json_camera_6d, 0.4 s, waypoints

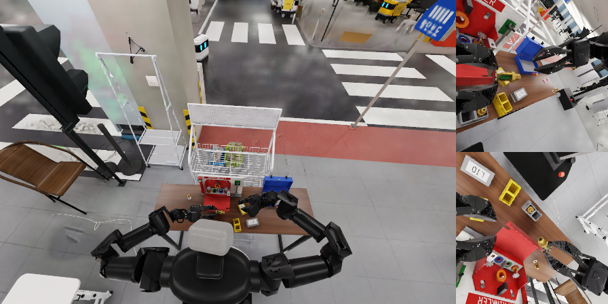R 82 346 1106, -58 40 71, -53 -85 5, 28. L -76 378 1095, 86 13 49, -5 98 -17, 27. Camera 1357, 1 -62 -79
{"right": {"position": [0.082, 0.346, 1.106], "rotation": [-0.621, 0.349, -0.702, -0.531, -0.846, 0.049], "gripper": 0.028}, "left": {"position": [-0.076, 0.378, 1.095], "rotation": [0.506, -0.119, -0.854, -0.049, 0.985, -0.166], "gripper": 0.027}}

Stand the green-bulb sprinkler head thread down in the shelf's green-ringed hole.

{"right": {"position": [0.082, 0.346, 1.106], "rotation": [-0.620, 0.348, -0.703, -0.531, -0.846, 0.050], "gripper": 0.029}, "left": {"position": [-0.082, 0.352, 1.110], "rotation": [0.637, 0.312, -0.704, -0.353, 0.931, 0.093], "gripper": 0.000}}
